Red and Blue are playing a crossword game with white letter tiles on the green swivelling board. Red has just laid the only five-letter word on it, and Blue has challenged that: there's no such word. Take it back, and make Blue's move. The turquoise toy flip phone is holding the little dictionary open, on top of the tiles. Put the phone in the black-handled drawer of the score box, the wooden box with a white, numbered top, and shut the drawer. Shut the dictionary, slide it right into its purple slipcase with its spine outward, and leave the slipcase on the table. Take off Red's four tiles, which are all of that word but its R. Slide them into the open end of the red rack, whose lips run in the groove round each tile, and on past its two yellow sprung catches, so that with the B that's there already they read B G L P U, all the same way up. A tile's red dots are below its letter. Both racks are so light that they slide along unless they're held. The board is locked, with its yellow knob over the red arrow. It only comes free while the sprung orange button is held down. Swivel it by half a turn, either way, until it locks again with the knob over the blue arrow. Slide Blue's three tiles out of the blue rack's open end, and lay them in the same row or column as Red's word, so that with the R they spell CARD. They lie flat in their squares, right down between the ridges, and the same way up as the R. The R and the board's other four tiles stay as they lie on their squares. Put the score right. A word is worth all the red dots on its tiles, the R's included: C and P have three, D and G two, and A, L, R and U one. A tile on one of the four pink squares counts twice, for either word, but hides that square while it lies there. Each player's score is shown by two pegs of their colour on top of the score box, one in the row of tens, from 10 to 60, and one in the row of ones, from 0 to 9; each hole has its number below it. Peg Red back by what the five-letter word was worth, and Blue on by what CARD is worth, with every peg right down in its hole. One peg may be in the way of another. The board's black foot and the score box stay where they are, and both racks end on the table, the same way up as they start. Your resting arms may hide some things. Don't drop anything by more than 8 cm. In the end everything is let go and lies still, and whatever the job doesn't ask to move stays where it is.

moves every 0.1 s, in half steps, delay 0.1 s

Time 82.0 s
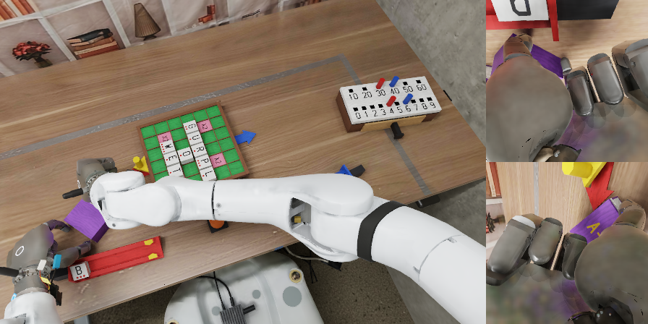C564 R425687328525575561593499463076e534613284 L405692293513597523413500549050e393579202

R493498495
R495498496
R496498499
R498498499
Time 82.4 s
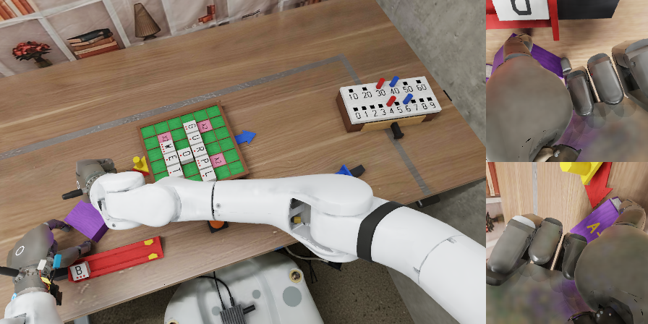C564 R425687327525576561593499463076e534613284 L405692294513597523413500549050e393579202

R498498499
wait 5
R496496499504504500500
R494496493507508498500
R494498487508508497500
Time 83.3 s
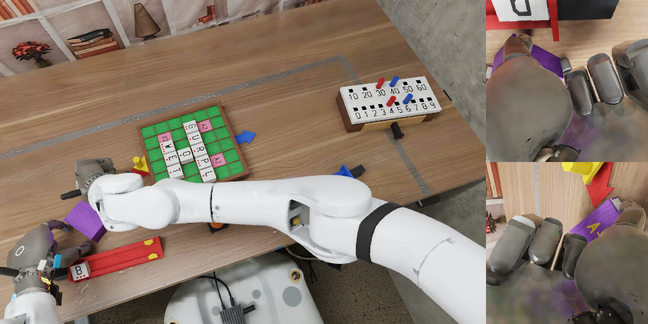C564 R424686327526575561592500461076e533613283 L405692294513597523413500549050e393579202

R496500488508506495500
R497500490508506497500
R495500490507506498500
R496502488
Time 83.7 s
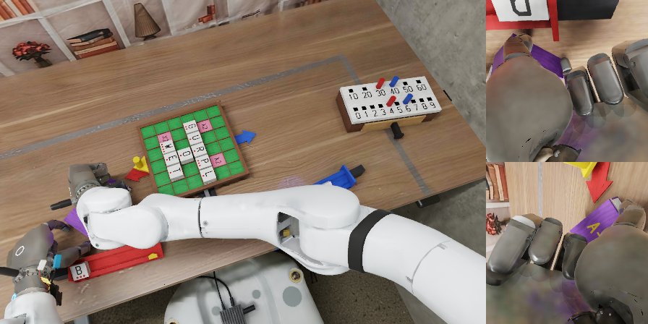C564 R423686325530571564590501457076e530614280 L405692294513597523413500549050e393579202

R496504488
R495502490
R495500492
R492496499
